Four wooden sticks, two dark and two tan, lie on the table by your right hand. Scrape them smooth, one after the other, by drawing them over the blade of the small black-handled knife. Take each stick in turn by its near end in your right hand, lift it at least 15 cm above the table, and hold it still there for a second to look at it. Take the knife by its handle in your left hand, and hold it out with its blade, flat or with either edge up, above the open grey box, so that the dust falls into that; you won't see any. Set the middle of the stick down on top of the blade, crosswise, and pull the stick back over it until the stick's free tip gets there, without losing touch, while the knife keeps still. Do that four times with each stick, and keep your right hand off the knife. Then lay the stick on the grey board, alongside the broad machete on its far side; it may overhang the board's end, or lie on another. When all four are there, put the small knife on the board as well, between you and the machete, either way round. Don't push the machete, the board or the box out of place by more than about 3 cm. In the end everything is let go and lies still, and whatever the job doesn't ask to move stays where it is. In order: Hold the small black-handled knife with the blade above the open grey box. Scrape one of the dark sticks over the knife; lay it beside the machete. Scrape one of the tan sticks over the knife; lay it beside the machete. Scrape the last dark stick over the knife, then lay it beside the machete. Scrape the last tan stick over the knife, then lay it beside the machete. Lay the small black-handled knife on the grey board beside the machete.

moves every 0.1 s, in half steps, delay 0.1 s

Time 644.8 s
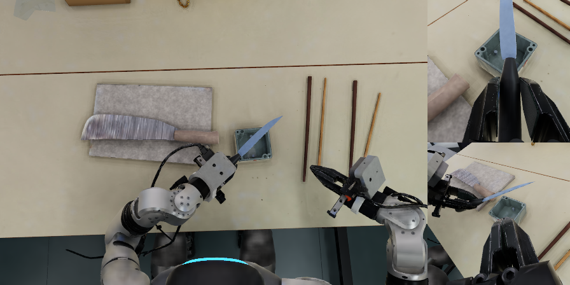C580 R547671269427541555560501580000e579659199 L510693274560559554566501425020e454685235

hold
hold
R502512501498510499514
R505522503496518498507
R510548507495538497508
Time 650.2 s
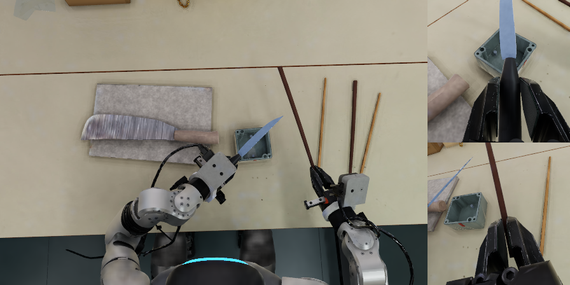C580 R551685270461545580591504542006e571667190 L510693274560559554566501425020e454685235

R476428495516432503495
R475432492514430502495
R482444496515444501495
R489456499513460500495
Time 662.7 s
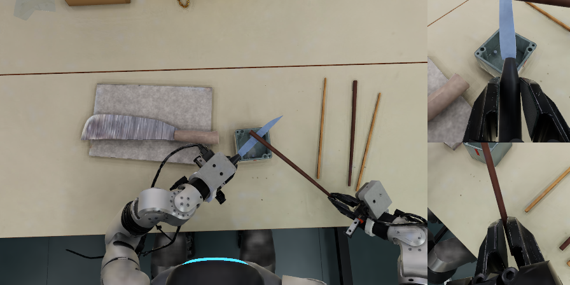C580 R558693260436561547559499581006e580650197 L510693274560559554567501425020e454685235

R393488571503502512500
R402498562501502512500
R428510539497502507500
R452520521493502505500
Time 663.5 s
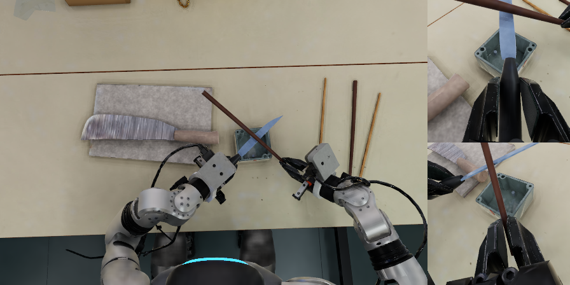C580 R537694274431554549560503580006e581655209 L510693274560559554567501425020e454685235

R535510479497500492500
R542510478499500493500
R551512471500500491500
R558514468499498488500
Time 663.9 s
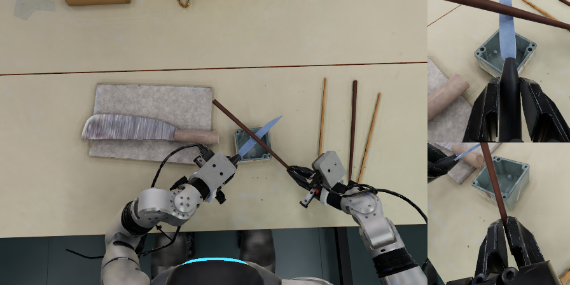C580 R543696269433557548560504580006e581653205 L510693274560559554567501425020e454685235

R561516465499498488500
R564518464499498488500
R566520459498498490500
R569520458497498488500
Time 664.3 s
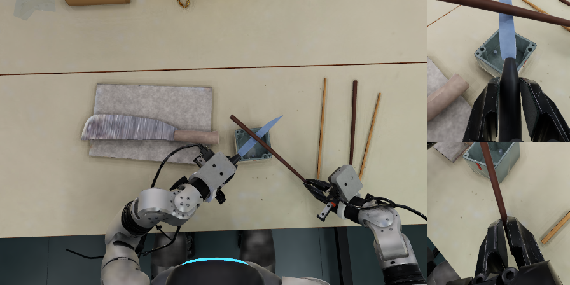C580 R555700260437562546560503580006e580651199 L510693274560559554567501425020e454685235

R566520459496500489500
R562518459496500489500
R556512462496500489500
R550508466494498488500
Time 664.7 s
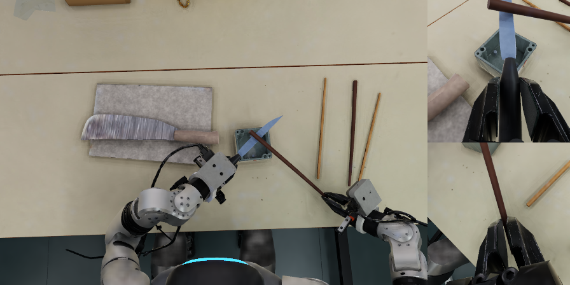C580 R565703254440567544560501580006e580650195 L510693274560559554567501425020e454685235

R533486478495498491500
R517468488
R505470498
R500482504
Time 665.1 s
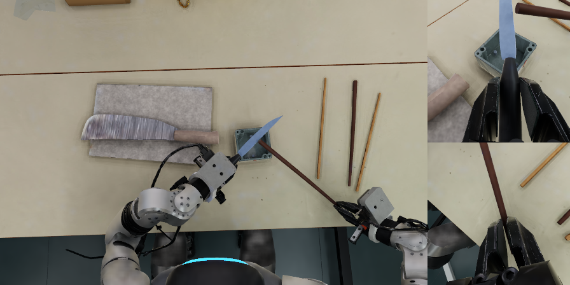C580 R568699252442569543559500580006e579648194 L510693274560559554567501425020e454685235

R502494501
hold
R504500497
R504502497
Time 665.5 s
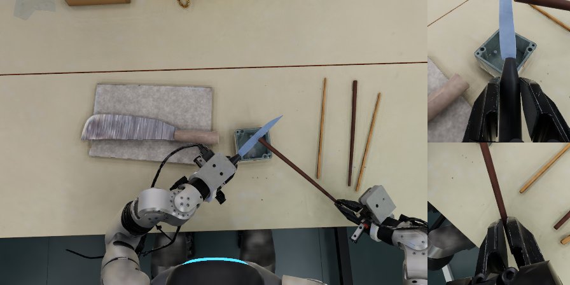C580 R568699252442569543559500581006e579647194 L510693274560559554567501425020e454685235

R504502497
R504502497
hold
hold
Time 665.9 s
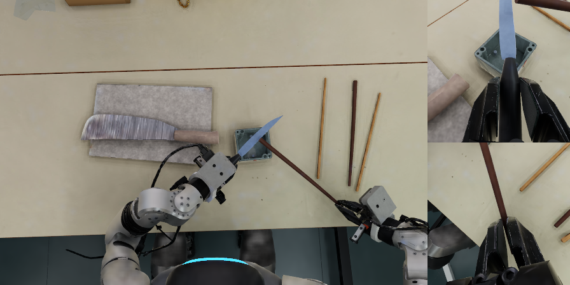C580 R568699252442569543560501580006e580646194 L510693274560559554567501425020e453684235

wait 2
R492484507 L486500498500504500490
R483468516502500501500 L469500494500508500490
R473460551514494509500 L452498493500514500490
R467460584525490512500 L446494492501516498490e405452481
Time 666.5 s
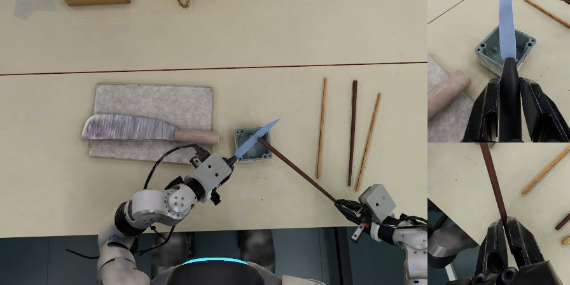C580 R564693258439566544557498582006e580647198 L504693272563560550561501421020e445681233

R469474592526488515500 L442492492503518499490e403444471
R475488579522490515500 L445490489502520496490
R475498575519490511500 L445488489503522495490
R469502574516490508500 L437484497504520495490
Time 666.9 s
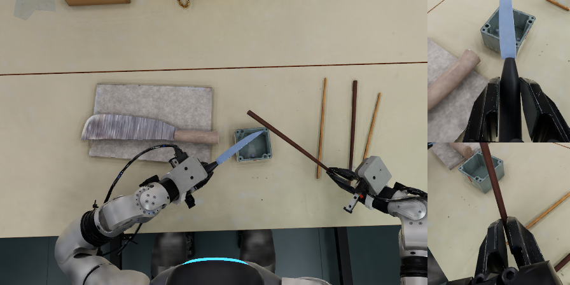C580 R559688275430551550552487585006e581653209 L493694269569561540551499414020e430671226

R450506576512486499500 L431484496506522496490
R437510581509484491500 L423482499506524496490
R416514577501484474500 L430482502508520497490
R403518573498488463500 L442482505510518498490
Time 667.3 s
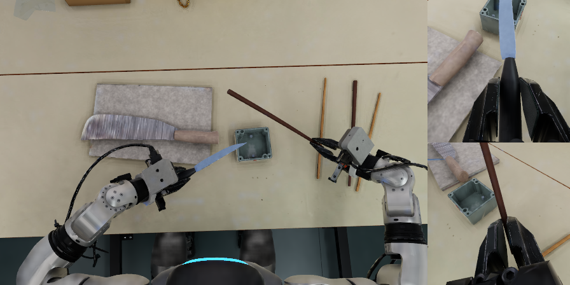C580 R548687289427550548543479588006e579658222 L483693266574560530540496409020e423663218

R395520563493488454500 L465486508509510500490
R395520558491490454500 L478492509508502502490
R395526556493490450500 L489496508
R396528559493490450500 L490498506
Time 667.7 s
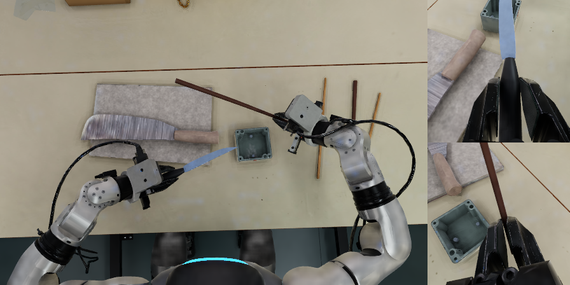C580 R527688300437567539529474592006e571659240 L479691266577557529536499407020e422660215

R397540562497488454500 L490498506
R403550560501488461500 L490498506
R424552552505490467500 L491500505
R440544547508490473500 L495502502
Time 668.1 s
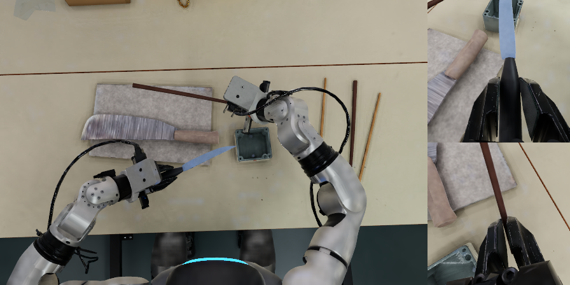C580 R506697309449580531514473595006e554659255 L479691267576558530537500407020e422660214

R472538535510494480500
R489536523510496485500
R499522517510498489500
R494512513508496493500
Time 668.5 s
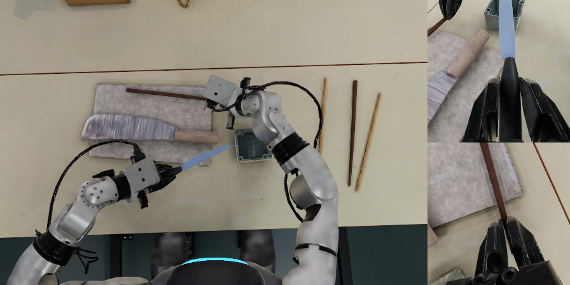C580 R503706312455584531511471595006e545660258 L478691267576558530537500407020e422660214

R495502511509496495500
R493500510508496497500
R493494510508496497500
R493488510509496495500
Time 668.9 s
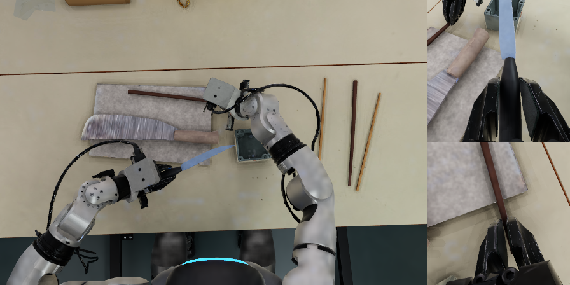C580 R504709312455584531511471595006e543661258 L478691267576558530537500407020e422660214

R491486509509496495500
R491486509506496496500
R491486509506496496500
R491484509506496496500
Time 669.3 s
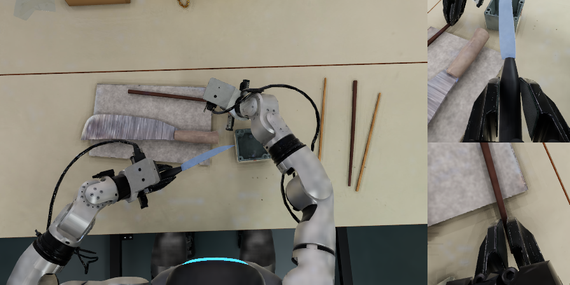C580 R503709312456584532510470595006e543661258 L478691267576558530537500407020e422660214

R492486507506496496500
R494490504
R496494503
R497496501
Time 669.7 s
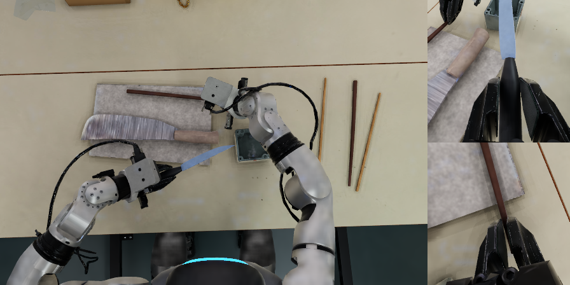C580 R503708313457584532509468594006e543661258 L478691267576558530537500407020e422660214

hold
hold
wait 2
R501498503500500500514
R501498503500500500513
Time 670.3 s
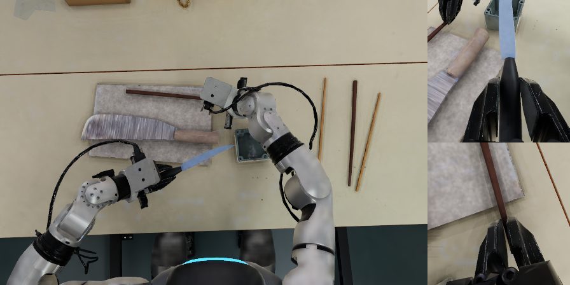C580 R502707313457584533508468594011e543660258 L478691267576558530537500407020e422660214

R502500501500500500508
hold
hold
hold
